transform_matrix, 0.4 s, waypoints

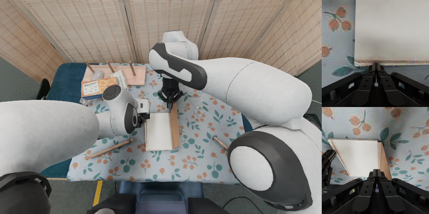R 545 -20 118, -58 -1 -81, 8 -100 -5, 1. L 491 122 27, 2 -20 -98, -99 -10 0, 1. Camera 254 3 766, 40 3 -92, 5 -100 -1
right matrix: 0.809 0.082 -0.581 0.545 0.095 -0.995 -0.008 -0.020 -0.579 -0.049 -0.814 0.118; gripper: 0.001
left matrix: 0.101 -0.995 0.021 0.491 -0.974 -0.103 -0.199 0.122 0.200 -0.001 -0.980 0.027; gripper: 0.001

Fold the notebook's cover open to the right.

right matrix: 0.928 0.103 -0.358 0.539 0.095 -0.995 -0.038 -0.080 -0.360 0.002 -0.933 0.123; gripper: 0.000
left matrix: 0.108 -0.994 0.021 0.491 -0.976 -0.110 -0.189 0.127 0.190 0.000 -0.982 0.002; gripper: 0.000
